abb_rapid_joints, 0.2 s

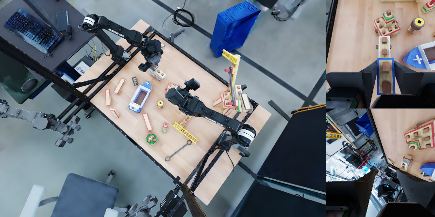R joints 10 92 76 -33 48 174, 72 -43 248, 68 52 -52, -71 29 -64, 49. L joints 28 70 43 -36 14 24, 94 190 119, -1 -49 -87, -100 0 1, 31. Camera -271 -193 1109, 18 16 -97, 65 -76 0
T_ROB_R: MoveAbsJ [10.2,92.5,75.5,-33.4,48.4,174.2], vmax, fine, tool0;
T_ROB_R: g_MoveTo 49.2;
T_ROB_L: MoveAbsJ [28.3,69.7,43.2,-36.1,14.3,24.4], vmax, fine, tool0;
T_ROB_L: g_MoveTo 31.2;

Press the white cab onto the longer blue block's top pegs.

T_ROB_R: g_MoveTo 49.3;
T_ROB_L: MoveAbsJ [28.5,71.6,41.5,-32.3,14.4,25.3], vmax, fine, tool0;
T_ROB_L: g_MoveTo 0.0;
